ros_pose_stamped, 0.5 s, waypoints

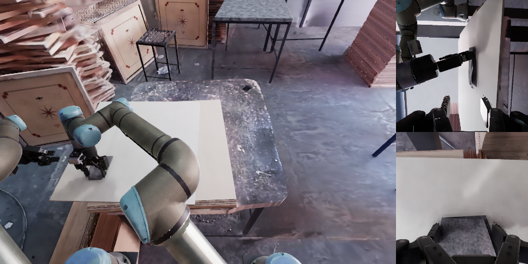R 364 431 86, -30 -2 -95, 0 100 -2, 73. L 430 630 128, 6 -99 -10, 0 10 -100, 46. Camera -60 -54 895, 64 3 -77, 3 -100 -2
right_pose: {position: {x: 0.3637, y: 0.4306, z: 0.0860}, orientation: {x: -0.004, y: -0.988, z: 0.009, w: 0.153}}
right_gripper: {position: 0.0732}
left_pose: {position: {x: 0.4297, y: 0.6305, z: 0.1284}, orientation: {x: -0.020, y: 0.741, z: -0.671, w: 0.024}}
left_gripper: {position: 0.0459}

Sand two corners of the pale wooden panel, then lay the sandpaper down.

right_pose: {position: {x: 0.3418, y: 0.4525, z: 0.0855}, orientation: {x: -0.012, y: -0.988, z: 0.008, w: 0.156}}
right_gripper: {position: 0.0611}
left_pose: {position: {x: 0.4297, y: 0.6304, z: 0.1284}, orientation: {x: -0.019, y: 0.740, z: -0.671, w: 0.024}}
left_gripper: {position: 0.0460}
